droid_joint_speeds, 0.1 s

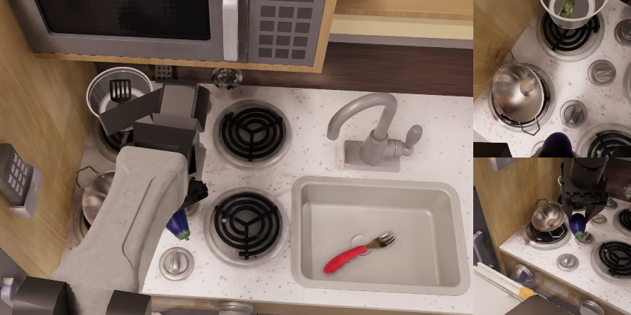R joints -6 99 71 -45 -17 -36, 346 -14 96, 32 26 -91, 54 -84 -5, 31. Camera 18 -122 870, 47 2 -88, 4 -100 0

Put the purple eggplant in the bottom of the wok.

[0.44, -0.09, -0.16, 0.36, 0.32, 0.79, 0.71]
